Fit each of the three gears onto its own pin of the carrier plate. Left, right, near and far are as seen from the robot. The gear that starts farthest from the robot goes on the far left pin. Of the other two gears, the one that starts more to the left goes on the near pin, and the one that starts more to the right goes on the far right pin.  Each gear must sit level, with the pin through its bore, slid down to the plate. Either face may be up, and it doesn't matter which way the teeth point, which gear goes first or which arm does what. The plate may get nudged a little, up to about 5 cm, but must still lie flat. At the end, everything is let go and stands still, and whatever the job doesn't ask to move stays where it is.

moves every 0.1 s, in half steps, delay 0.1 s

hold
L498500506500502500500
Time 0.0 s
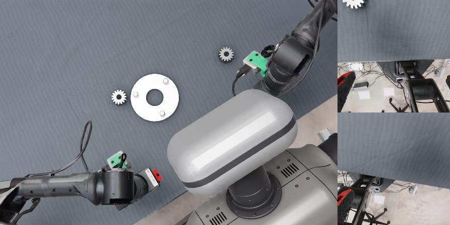C581 R563761302501599489574506567098 L482761243513599498584490553099

L498502511501506498500
L499504516501508498500
L499506523501510498500
L501508529502514497500
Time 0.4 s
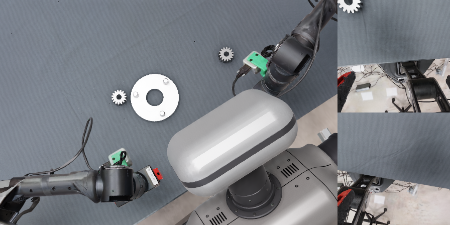C581 R563761302501599489574506567098 L483761245514599498587489548099

L501510532503516495500
L501510536503518495500
L502512539506520494500
L501514543506522494500
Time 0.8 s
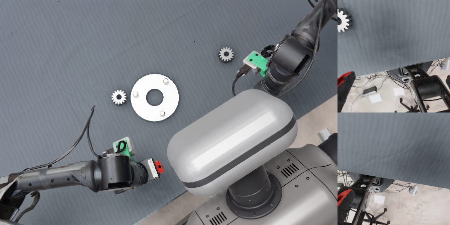C581 R563761302501599489574506567098 L483763252518598499593484532099

L498516544506524494500
L497516550508526495500
L494516551509526494500
L495518553509528494500
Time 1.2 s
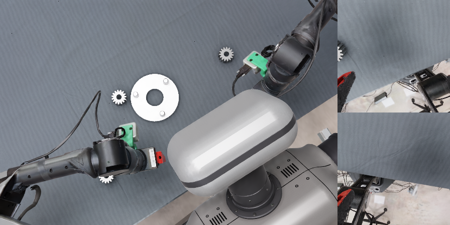C581 R563761302501599489574506567098 L483766261522598501597478511099

L489520555510528495500
L488522556512528496500
L486522555511528498500
L485524557511530498500
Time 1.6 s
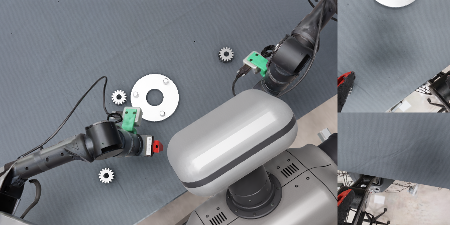C581 R563761302501599489574506567098 L481770272525597504596475487099

L484524559514530497500
L481524557515528498500
L479524553514528500500
L475526551514528500500
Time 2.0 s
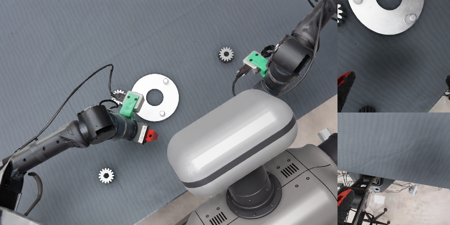C581 R563761302501599489574506567098 L478774283528596508590477462099

L475526551513528501500
L472526548515526502500
L473524547515526502500
L473524542512524503500
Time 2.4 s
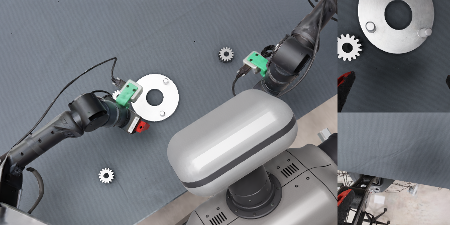C581 R563761302501599489574506567098 L473778293530595513579483441099

L473524540512522503500
L474522538512522503500
L471522534511520505500
L474520531510518506500
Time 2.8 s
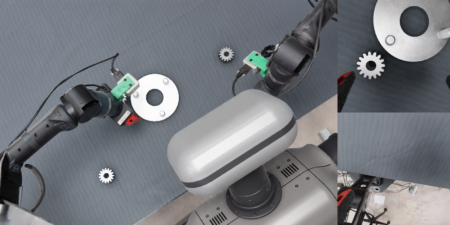C581 R563761302501599489574506567098 L468782300530594517568491427099

L477518526508516505500
L479516522510514504500
L481514519507510504500
L483512513505508503500
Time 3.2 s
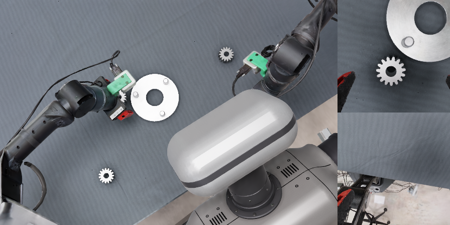C581 R563761302501599489574506567098 L464785305529594520560498420099

L486510510503506502500
L491506506
L493504503
L497502501
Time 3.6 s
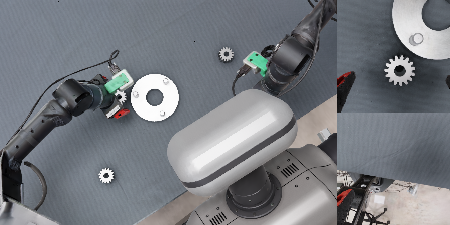C581 R563761302501599489574506567098 L463786306528594520558500418099

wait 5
L501520503500502500500
L507556507
L514570504500504500500
L518546497
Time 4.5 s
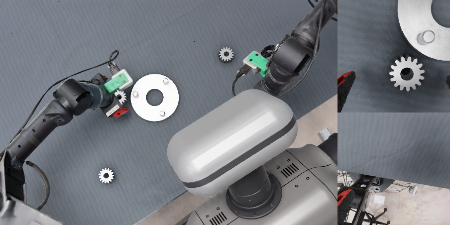C581 R563761302501599489574506567098 L462794308528594521557502418099

L512516496
hold
hold
hold
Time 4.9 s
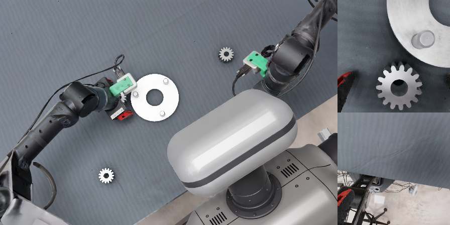C581 R563761302501599489574506567098 L464797306529594519556500417099

L499498502500500500460
L499498502500500500460
L501498503500500500460
L501498503500500500462
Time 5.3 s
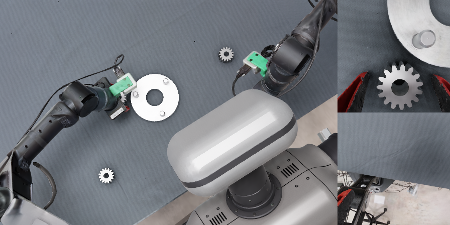C581 R563761302501599489574506567098 L464796307529594519556500417054

L500500500500500500474
L500500500500500500487
L500500500500500500487
L500500500500500500487
L500472500
L500444500
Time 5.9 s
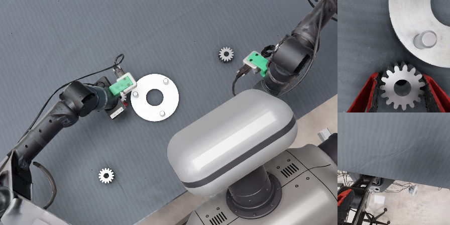C581 R563761302501599489574506567098 L464796306528594519556500417042

L519426496502482501490
L533426493503466502490
L536450487503472502490
L527468491502480501490
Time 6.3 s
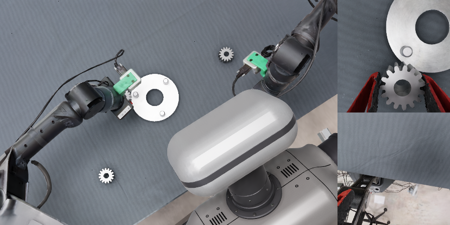C581 R563761302501599489574506567098 L470784304525594523570499428042

L512484496502490501490
L504490500
L498494503
L498496503
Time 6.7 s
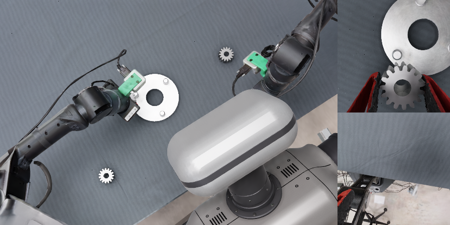C581 R563761302501599489574506567098 L472783303524594524573499431042

L498496503
L499496502
hold
hold
hold
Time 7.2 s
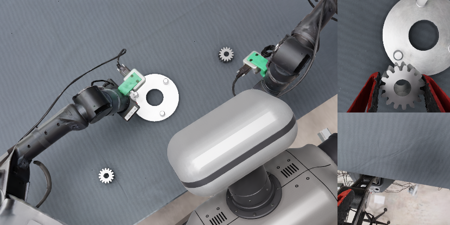C581 R563761302501599489574506567098 L471782304523594525573500431042

hold
L508508510
L523524527
L531532529
L533522516
L519510503
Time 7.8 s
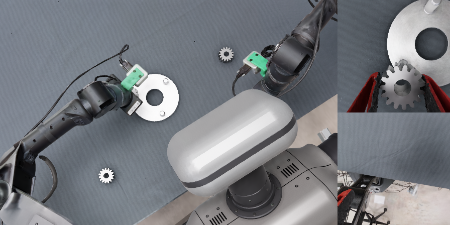C581 R563761302501599489574506567098 L475786308523594525573501432042

L504504500
L501504498
L501504498
L501504498
hold
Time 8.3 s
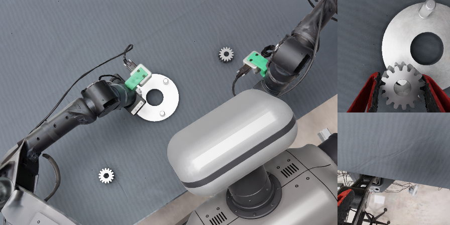C581 R563761302501599489574506567098 L475786308523594525573500431042

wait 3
L503506499
L504512500
L504516500
L503516499
